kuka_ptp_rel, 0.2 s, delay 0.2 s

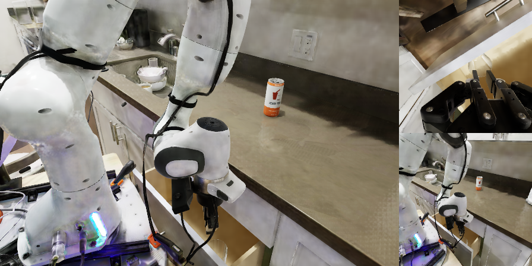R joints -19 35 3 -163 5 198 4, 283 -88 -177, -1 1 -100, 41 91 0, 20. Camera 7 -505 438, 43 74 -51, 86 -51 0

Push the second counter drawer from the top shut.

PTP_REL {A1 -2.06, A2 4.64, A3 0.31, A4 1.89, A5 0.59, A6 -0.34, A7 0.78}
GRIP(0.0)
